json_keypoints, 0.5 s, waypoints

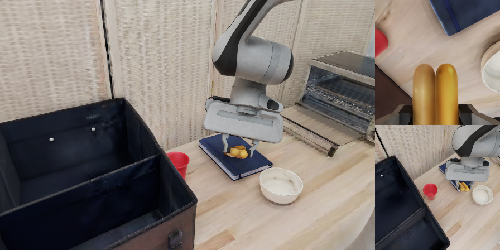R 352 79 135, -38 45 -81, -59 -79 -16, 42. Camera -78 520 556, 72 -48 -50, -55 -84 2
{"arm": {"points": [397.2, 24.5, 232.2, 370.3, 103.3, 140.3, 333.6, 54.4, 130.0]}}

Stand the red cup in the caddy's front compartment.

{"arm": {"points": [462.4, 64.4, 205.8, 456.0, 170.5, 142.6, 402.0, 147.4, 136.9]}}
